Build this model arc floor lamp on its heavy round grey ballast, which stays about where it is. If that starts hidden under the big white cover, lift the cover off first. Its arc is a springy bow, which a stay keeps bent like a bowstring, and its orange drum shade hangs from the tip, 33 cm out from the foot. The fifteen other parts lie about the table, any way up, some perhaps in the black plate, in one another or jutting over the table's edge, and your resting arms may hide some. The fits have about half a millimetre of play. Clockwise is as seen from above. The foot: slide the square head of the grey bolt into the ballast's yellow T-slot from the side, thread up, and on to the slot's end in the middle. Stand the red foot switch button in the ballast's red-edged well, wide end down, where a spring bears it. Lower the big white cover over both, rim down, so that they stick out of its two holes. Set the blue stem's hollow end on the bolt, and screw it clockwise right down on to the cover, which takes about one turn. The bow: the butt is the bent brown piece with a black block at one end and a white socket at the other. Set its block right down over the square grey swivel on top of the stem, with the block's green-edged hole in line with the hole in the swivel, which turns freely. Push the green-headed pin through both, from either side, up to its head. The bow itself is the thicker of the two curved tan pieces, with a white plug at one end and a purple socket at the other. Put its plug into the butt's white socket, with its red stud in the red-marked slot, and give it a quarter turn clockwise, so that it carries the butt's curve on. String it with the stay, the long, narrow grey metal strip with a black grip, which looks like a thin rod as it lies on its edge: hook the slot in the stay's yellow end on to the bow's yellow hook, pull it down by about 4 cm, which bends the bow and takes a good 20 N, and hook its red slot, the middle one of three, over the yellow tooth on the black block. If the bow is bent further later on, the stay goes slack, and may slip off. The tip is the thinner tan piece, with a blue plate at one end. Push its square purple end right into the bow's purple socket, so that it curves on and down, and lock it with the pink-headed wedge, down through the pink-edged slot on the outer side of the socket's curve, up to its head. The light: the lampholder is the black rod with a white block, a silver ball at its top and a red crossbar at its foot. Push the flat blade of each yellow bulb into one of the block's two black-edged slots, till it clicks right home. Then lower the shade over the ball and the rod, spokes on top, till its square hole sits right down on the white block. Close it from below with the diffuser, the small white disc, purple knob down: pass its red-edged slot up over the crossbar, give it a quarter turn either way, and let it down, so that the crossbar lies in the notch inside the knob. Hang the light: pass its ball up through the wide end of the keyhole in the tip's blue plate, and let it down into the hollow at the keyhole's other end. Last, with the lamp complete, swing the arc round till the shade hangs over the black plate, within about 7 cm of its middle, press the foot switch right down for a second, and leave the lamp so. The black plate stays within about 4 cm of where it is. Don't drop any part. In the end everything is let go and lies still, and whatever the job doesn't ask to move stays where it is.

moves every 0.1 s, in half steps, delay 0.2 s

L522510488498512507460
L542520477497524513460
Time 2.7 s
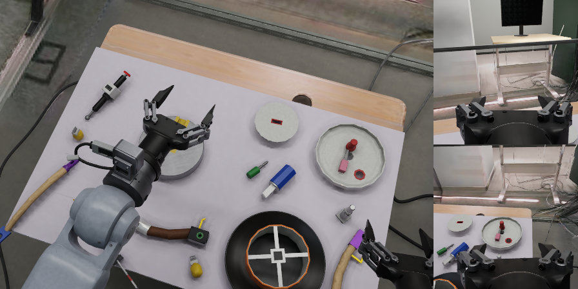C567 R576696293512559580598503482090e598658150 L491691358544526586589502454090e412684216

L569534462495540522471
L588548449493552529489
L598550447491556531500e439468612
L600550446491556531500e456466628
L602548446494558532500
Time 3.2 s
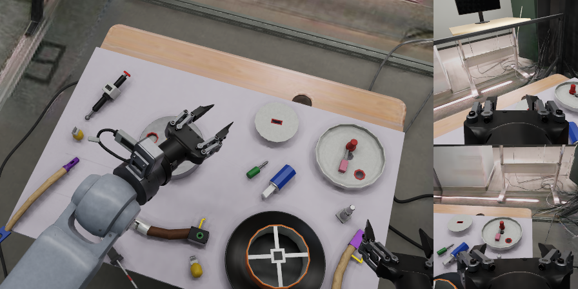C567 R576696293512559580598503482090e598658150 L509701347566542563564514425050e404680231

L600552444494558532500
L600550446492558533500
L599552449492558533500
L599550451493558531500
L599552449491556531500
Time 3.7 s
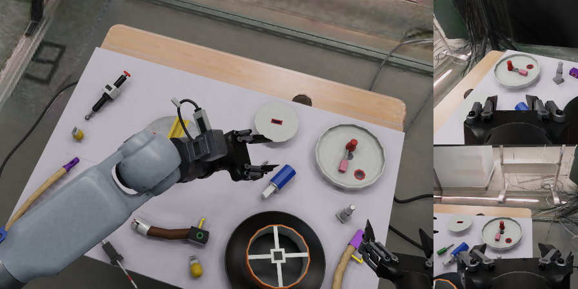C567 R576696293512559580598503482090e598658150 L535714331573566520511518402050e408672264

L597550451494556532500
L596550454494556532500
L579544462494546526500
L564538474496538524500
L539530484496526517500
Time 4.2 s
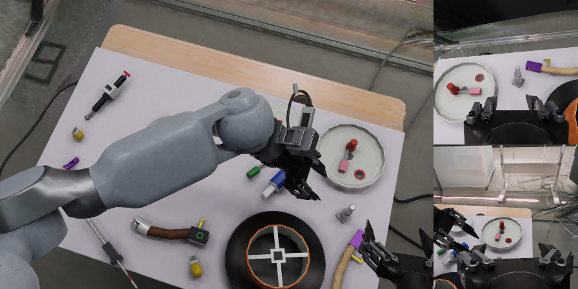C567 R576696293512559580598503482090e598658150 L560726316554582482459507409050e434663290

L529520491499516511500
L508514500499506506500
L502506500
hold
hold
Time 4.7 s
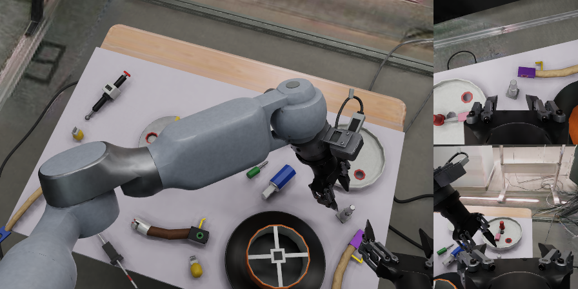C567 R576696293512559580598503482090e598658150 L566730313543586474447501415050e452657296

hold
L506518490500510502490
L514536482500520502490
L518540481500512500493
L516540488
L512536489e516500498
L513528486e516496500
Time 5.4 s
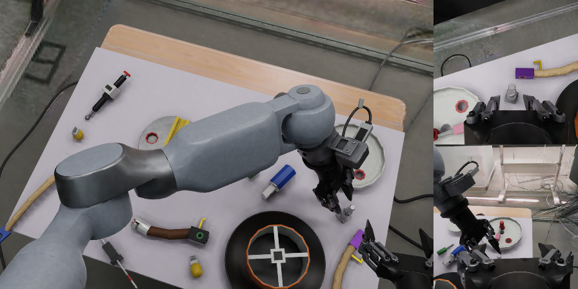C567 R576696293512559580598503482090e598658150 L569737311541587471441502420041e457657295

L507518494
L505510497
L505506497500500500460
L503504495500500500460
L503502495500500500472
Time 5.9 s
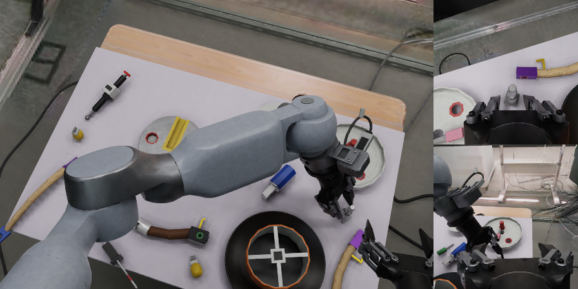C567 R576696293512559580598503482090e598658150 L570742309541587471441501420029e459657295

L501502498498500500483e503494505
L501502498498500500483
L500502500500502500483
hold
hold
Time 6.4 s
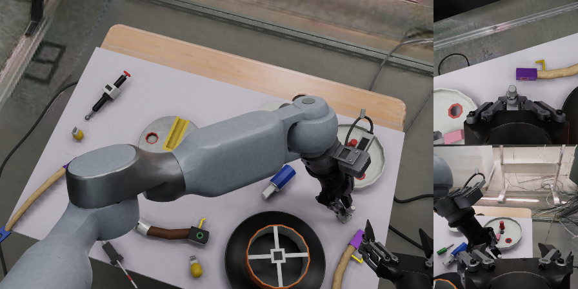C567 R576696293512559580598503482090e598658150 L571742309541586470440501420018e459657295

L500480498
L500458498
L494442508502498500490
L485436516502496500490
L463450534500492498490
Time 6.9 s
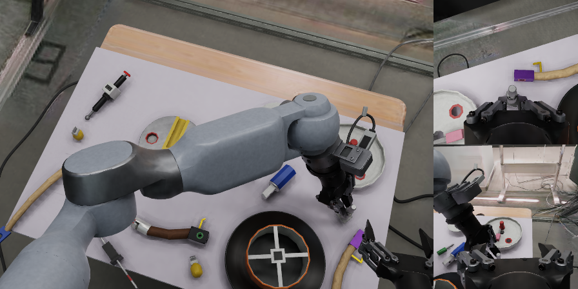C567 R576696293512559580598503482090e598658150 L570736309540587471440500420018e456655297

L446464546500488498490
L417484566500484500490
L406490571501484498490
L399498576500482500490
L401498576500480500490e421486499
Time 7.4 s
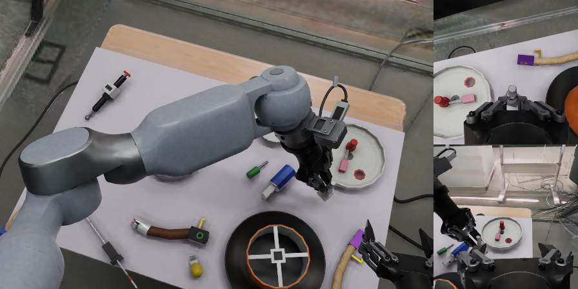C567 R576696293512559580598503482090e598658150 L553729322543587476450501414018e441652299

L405496573500480498490
L399498576502482500490
L402498578502482500490
L402498578500480498490
L398500579500480498490
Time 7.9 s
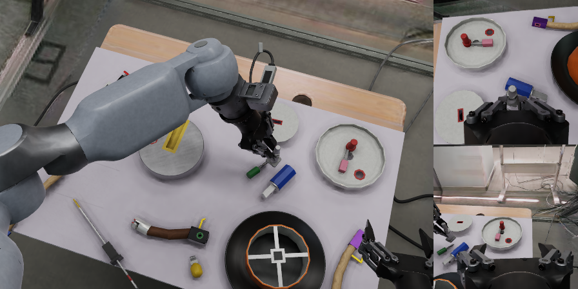C567 R576696293512559580598503482090e598658150 L527729341546587484465501407018e423649298

L396500579500480500490
L398500579500480500490
L400498580500480500490
L402500578500480500490
L407498574500482500490
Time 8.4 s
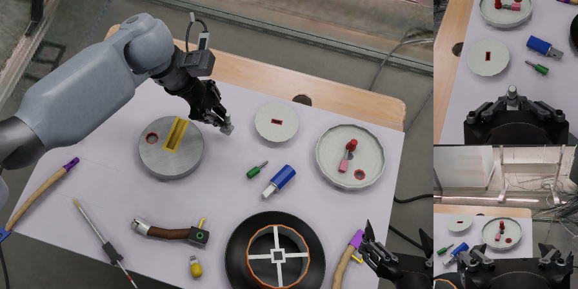C567 R576696293512559580598503482090e598658150 L499730363549587492482501402018e412646297

L426512551500486500490
L446522532502488500490
L469528510500494500490
L482528500
L494514499
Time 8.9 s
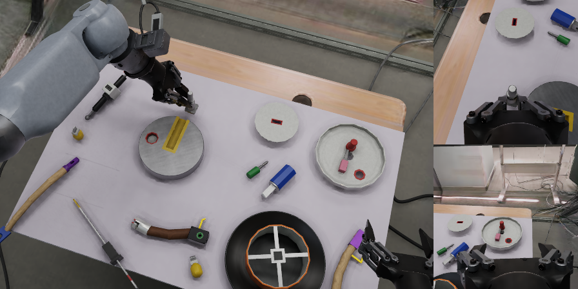C567 R576696293512559580598503482090e598658150 L485734372549587497492502400018e410645296

L501506498
hold
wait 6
L499500494
L497500488502498500490
L493500487
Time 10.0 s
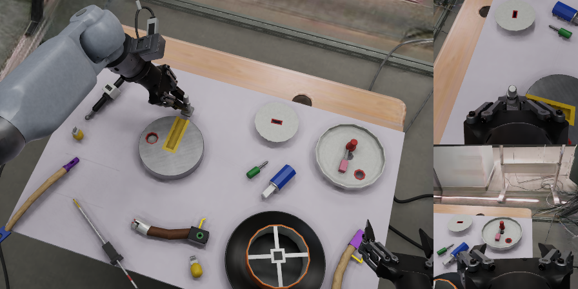C567 R576696293512559580598503482090e598658150 L484736372549587497491501400018e409645295

L490498486
L496502491
L495506497
L494504493
L494504491
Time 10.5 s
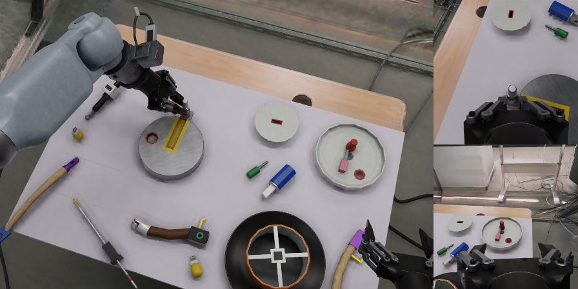C567 R576696293512559580598503482090e598658150 L484736369549587499492503400018e406646293

L491502488
L492502485
L494502483
L494502483
L497502486
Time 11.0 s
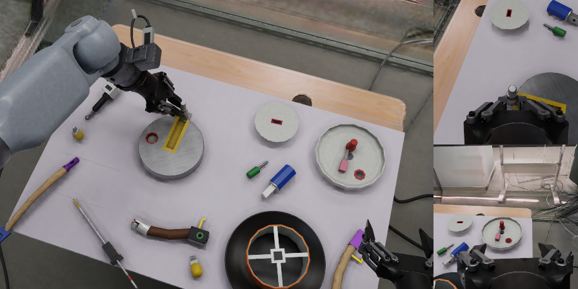C567 R576696293512559580598503482090e598658150 L482736367549587499493503400018e404646292

L498502492
L499502496
L499502496
L499502496
L499502496
L499502496
L499502496
L499502496
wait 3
L489502472
L478500444
L474500428
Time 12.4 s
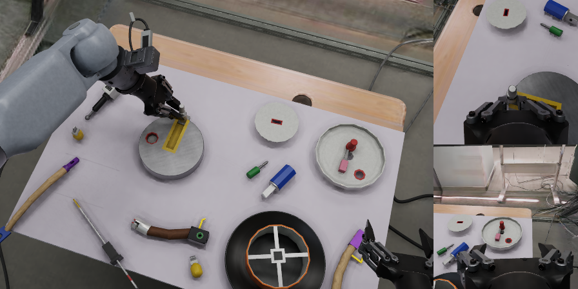C567 R576696293512559580598503482090e598658150 L481736365549587499493503400018e400645289

L473500424499502502490
L484502450
L493502473
L495500481
L492500477
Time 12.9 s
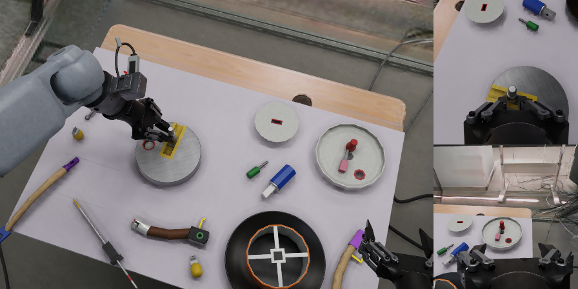C567 R576696293512559580598503482090e598658150 L476736352548587499493503400018e389644282

L496502483
hold
hold
hold
L499500494
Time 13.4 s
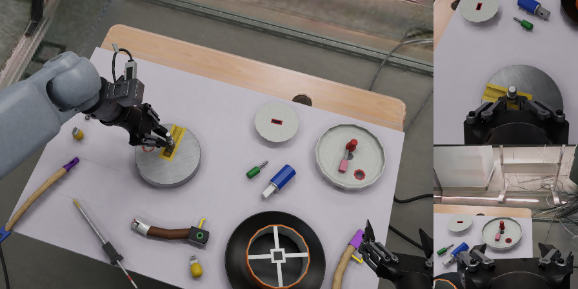C567 R576696293512559580598503482090e598658150 L475736349548588499493502400018e387643280

L495500489
L494502483499500502490
L494502483
L494502485
L495502487
L495502489
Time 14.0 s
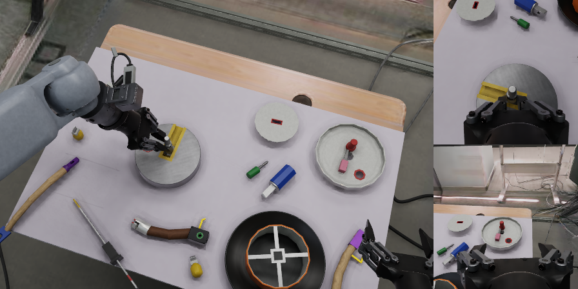C567 R576696293512559580598503482090e598658150 L474736346548588499493502400018e385642279

L495502489
L498502492
L499502496
hold
hold
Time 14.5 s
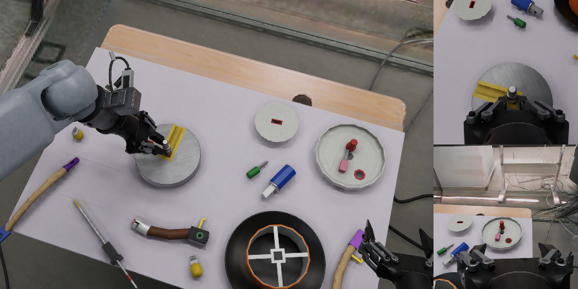C567 R576696293512559580598503482090e598658150 L473736345548588499493502400018e384642278

hold
L500502498500502502519
L500502500500502502519
L500500500500500500516
L499494511502498500505
L491480513
L483464515
L471444517
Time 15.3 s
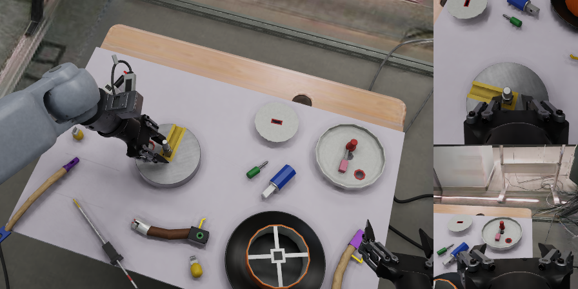C567 R576696293512559580598503482090e598658150 L473737342547588497492501400035e383640277

L467430516
L461450483504510499471
L460474448504522499471
L467514426502532500480
L478536427502538500500
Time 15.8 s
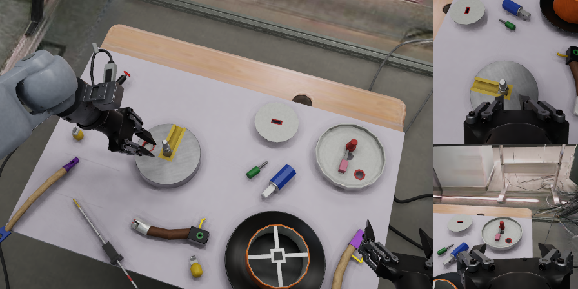C567 R576696293512559580598503482090e598658150 L465727337547588494485501401010e378635274

L492550442500530502500
L503550462502520501500
L518546483502510500500
L520546499
L518528516
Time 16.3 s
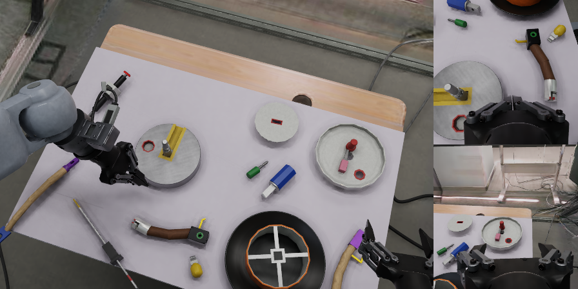C567 R576696293512559580598503482090e598658150 L464738322544588483462501408003e377635272

L512512524
L508500533
L509496535e514518507
L507494535e514516507
L510494539
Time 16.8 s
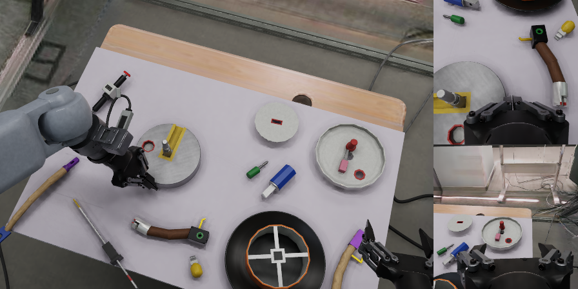C567 R576696293512559580598503482090e598658150 L467743324543588482461500408002e381640275

L511494545506498499505
L512492550508496498506
L504492532506496499506
L495492512506498499506
L494492510506498499506
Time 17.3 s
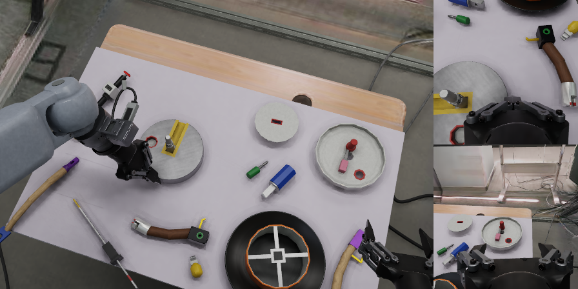C567 R576696293512559580598503482090e598658150 L469743327544588481461500408000e383642276

L495492512502498500505
L499494513
L499494515
L501492514
L501492514
